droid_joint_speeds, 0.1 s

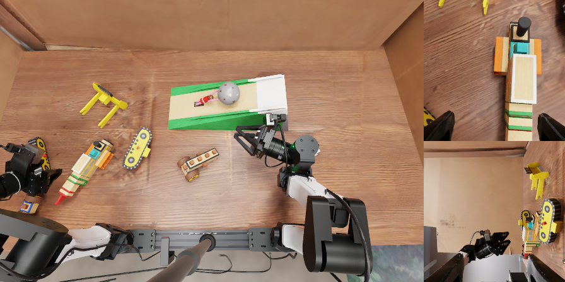R joints -4 86 20 65 -71 91, 299 -113 203, 41 91 1, 0 1 -100, 44. L joints 63 92 70 -68 37 89, 215 453 149, 55 -28 -79, -44 -90 2, 62. Camera 53 -33 850, 33 0 -95, -1 -100 0

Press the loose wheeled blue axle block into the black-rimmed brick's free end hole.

[0.00, 0.00, 0.00, 0.00, 0.00, 0.00, 0.49, 0.15, 0.23, 0.64, -0.41, -0.54, 0.02, 0.18]
